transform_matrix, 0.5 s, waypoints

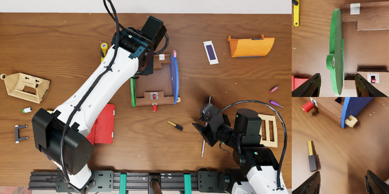R 211 -161 84, 53 51 -67, 69 -72 0, 48. L 375 75 184, 32 12 -94, 4 -99 -11, 38. Camera 63 34 786, 32 0 -95, 1 -100 0
right matrix: 0.484 0.693 0.534 0.211 0.466 -0.721 0.512 -0.161 0.740 0.001 -0.672 0.084; gripper: 0.048
left matrix: 0.945 0.036 0.324 0.375 -0.001 -0.993 0.116 0.075 0.326 -0.110 -0.939 0.184; gripper: 0.038

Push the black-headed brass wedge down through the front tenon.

right matrix: 0.407 0.815 0.413 0.186 0.606 -0.579 0.545 -0.139 0.683 0.028 -0.730 0.055
left matrix: 0.953 -0.051 0.299 0.388 -0.077 -0.994 0.076 0.132 0.294 -0.095 -0.951 0.195
